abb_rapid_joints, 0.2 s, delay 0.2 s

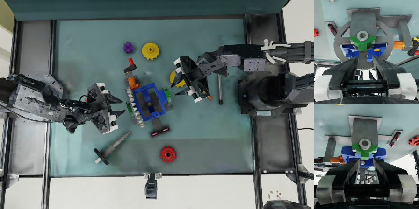R joints -11 -11 36 30 39 125, -1 -94 153, -23 51 -83, -90 -43 -2, 29. L joints -22 -12 37 34 41 118, -63 103 164, 17 -55 -82, 95 32 -2, 29. Camera -161 -10 797, 16 -2 -99, -2 -100 2
T_ROB_R: MoveAbsJ [-10.6,-10.8,36.4,30.0,39.1,124.7], vmax, fine, tool0;
T_ROB_R: g_MoveTo 28.6;
T_ROB_L: MoveAbsJ [-21.7,-12.0,36.7,34.1,41.5,117.7], vmax, fine, tool0;
T_ROB_L: g_MoveTo 28.7;

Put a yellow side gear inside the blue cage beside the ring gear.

T_ROB_R: MoveAbsJ [-12.1,-13.3,35.9,29.6,43.7,113.7], vmax, fine, tool0;
T_ROB_R: g_MoveTo 28.4;
T_ROB_L: MoveAbsJ [-10.8,-12.7,25.5,19.1,51.6,136.7], vmax, fine, tool0;
T_ROB_L: g_MoveTo 28.8;
